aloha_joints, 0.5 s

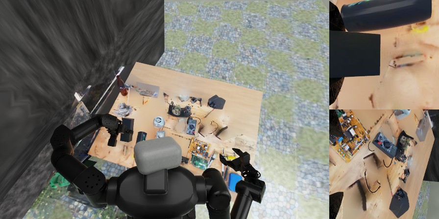R joints 39 -10 -44 -115 -6 16 59, 268 -443 175, 75 30 -58, 37 -93 0, 92. L joints -73 56 -97 -90 -64 -46 -31, 429 251 115, 15 -13 -98, 24 97 -9, 71. Camera -46 -32 1394, 46 0 -89, -1 -100 0
[-1.275, 0.970, -1.700, -1.568, -1.116, -0.801, -0.535, 0.77, 0.684, -0.180, -0.763, -2.013, -0.112, 0.274, 1.023, 1.00]

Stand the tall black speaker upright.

[-0.963, 1.089, -1.644, -1.682, -1.650, -0.124, -0.311, 0.61, 0.684, -0.180, -0.763, -2.013, -0.112, 0.274, 1.023, 1.00]
